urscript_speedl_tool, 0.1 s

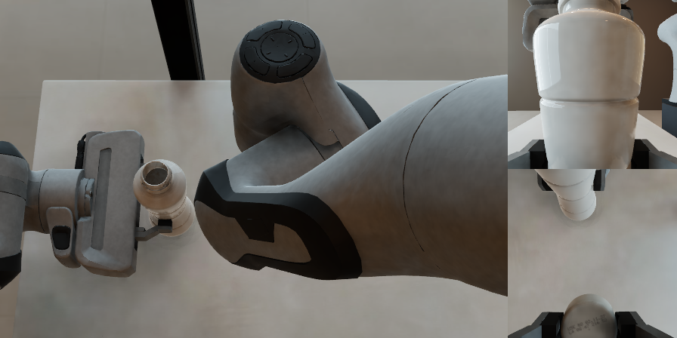R 24 753 286, 1 100 0, 0 0 100, 37. L -120 827 264, 100 1 0, 0 0 -100, 54. Camera 915, 0 94 35, 100 0 0

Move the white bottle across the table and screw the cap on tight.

speedl(in_tool([-0.067, -0.010, -0.146, 0.00, 0.00, 0.00]), a=5) # right
rq_move(255) # right
speedl(in_tool([-0.002, 0.001, 0.154, 0.00, 0.00, 0.00]), a=5) # left
rq_move(213) # left
